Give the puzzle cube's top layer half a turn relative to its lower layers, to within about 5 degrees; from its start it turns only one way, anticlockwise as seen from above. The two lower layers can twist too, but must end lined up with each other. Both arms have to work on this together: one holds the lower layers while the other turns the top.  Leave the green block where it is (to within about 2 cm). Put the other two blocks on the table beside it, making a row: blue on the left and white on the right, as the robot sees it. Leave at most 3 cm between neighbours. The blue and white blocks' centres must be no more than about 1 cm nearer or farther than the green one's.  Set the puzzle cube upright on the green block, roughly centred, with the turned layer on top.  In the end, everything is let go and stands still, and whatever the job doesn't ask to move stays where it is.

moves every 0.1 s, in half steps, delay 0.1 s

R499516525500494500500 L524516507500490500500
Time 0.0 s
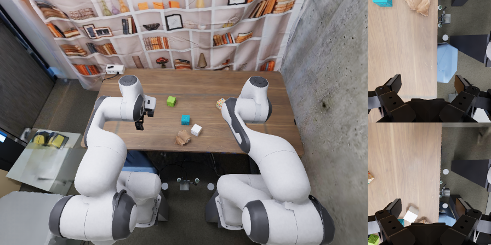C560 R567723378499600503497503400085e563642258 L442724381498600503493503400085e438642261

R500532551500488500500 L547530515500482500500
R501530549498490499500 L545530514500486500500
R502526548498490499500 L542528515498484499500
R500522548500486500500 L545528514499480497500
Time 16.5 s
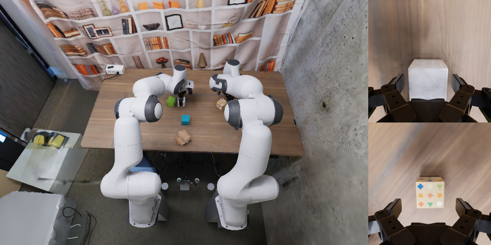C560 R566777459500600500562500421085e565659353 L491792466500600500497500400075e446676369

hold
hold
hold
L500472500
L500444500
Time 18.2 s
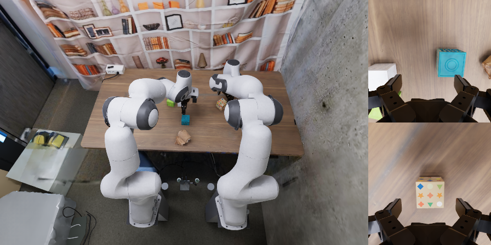C560 R566777459500600500562500421085e565659353 L497776436499600500494500400083e446652349

L506502466501502498500
L504500472
L504500477
L504500481
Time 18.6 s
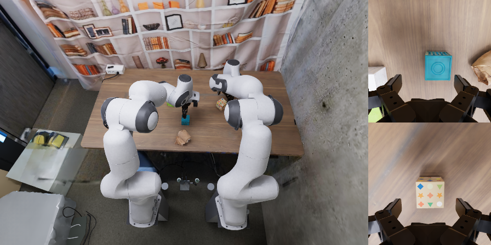C560 R566777459500600500562500421085e565659353 L498777430500600500493500400083e447649345

L505500484
L503500483
L503500483
L503500483
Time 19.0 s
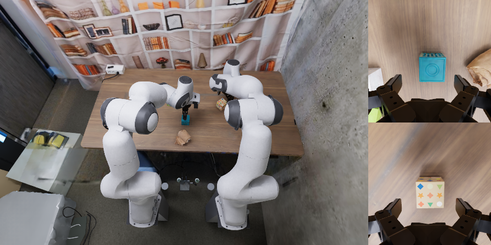C560 R566777459500600500562500421085e565659353 L499777427500600500493500400083e447648343

L503500490
L500498496
hold
hold
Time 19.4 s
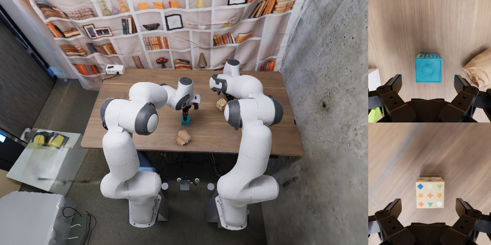C560 R566777459500600500562500421085e565659353 L499777425500600500493500400083e447648343

hold
L499528497498500499495
L499556497498500499495
L502572501
L502564504
L502540504
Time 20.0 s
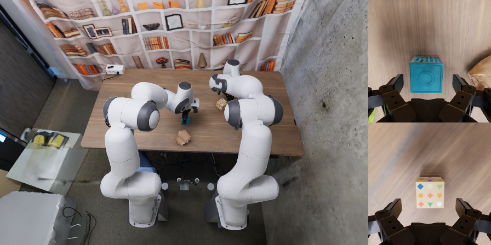C560 R566777459500600500562500421085e565659353 L499787425501600499493499400078e448652348

L501532503
L501520503502500501460
L500510504502500501460
L501500503500500500460
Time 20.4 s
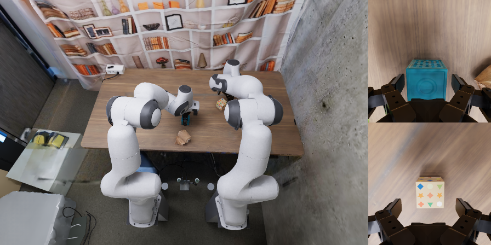C560 R566777459500600500562500421085e565659353 L499793425500600500493500400070e449655352

L501500503500500500460
L500500500500500500460
L500502500500500500460
L500504500500500500460
